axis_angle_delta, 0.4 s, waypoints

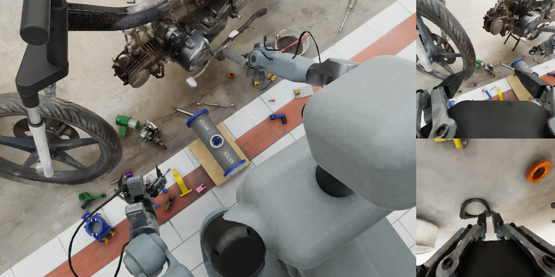R 587 -314 -25, 47 -14 -87, 44 90 9, 13. L 293 319 386, 77 -24 -59, -29 -96 0, 101. Camera 48 229 1376, 21 -13 -97, -53 -84 0

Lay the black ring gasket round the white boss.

right position: -0.1 0.1 -0.1; rotation: -0.23 -0.87 0.44 0.2; gripper: 0.0
